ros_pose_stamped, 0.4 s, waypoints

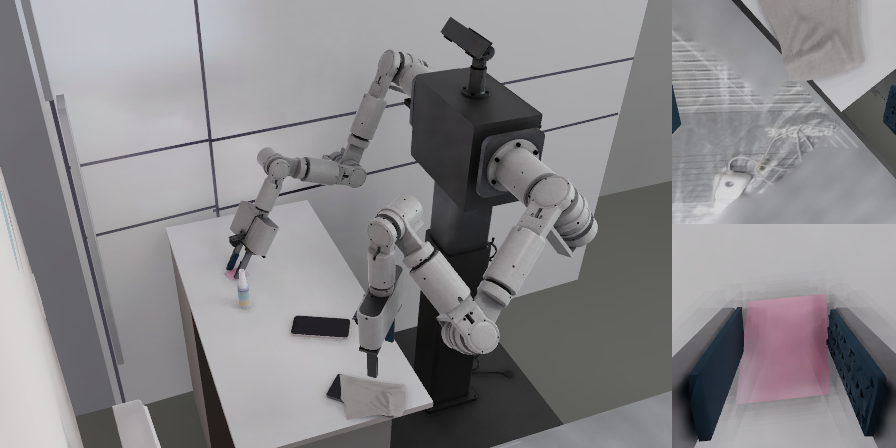R 587 -198 18, 49 13 -86, 25 -97 0, 38. L 411 419 206, -5 -3 -100, -68 -73 5, 94. Camera 872 1410 1275, -28 -78 -56, -94 34 0
right_pose: {position: {x: 0.5865, y: -0.1980, z: 0.0179}, orientation: {x: -0.957, y: -0.123, z: -0.260, w: 0.032}}
right_gripper: {position: 0.0380}
left_pose: {position: {x: 0.4109, y: 0.4194, z: 0.2062}, orientation: {x: 0.931, y: -0.363, z: -0.016, w: 0.023}}
left_gripper: {position: 0.0940}

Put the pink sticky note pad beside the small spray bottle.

right_gripper: {position: 0.0608}
left_pose: {position: {x: 0.4109, y: 0.4195, z: 0.2063}, orientation: {x: 0.931, y: -0.364, z: -0.016, w: 0.024}}
